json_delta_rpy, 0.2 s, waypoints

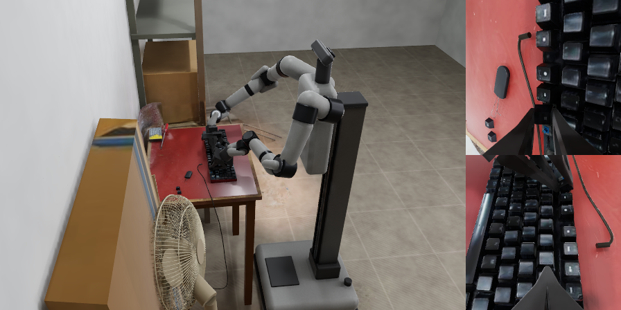R 418 -214 46, -2 78 -63, 100 4 2, 0. L 429 -94 45, 59 -23 -77, -80 -3 -60, 16. Camera 509 1584 1260, -8 -82 -56, -99 10 0

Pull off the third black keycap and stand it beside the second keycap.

{"right": {"position": {"x": -7.1, "y": -2.8, "z": -12.8}, "rotation": {"roll": -1.5, "pitch": 1.5, "yaw": -0.9}}, "left": {"position": {"x": 3.2, "y": 0.7, "z": 5.5}, "rotation": {"roll": 0.4, "pitch": -11.0, "yaw": 0.1}, "grip": 0.00}}
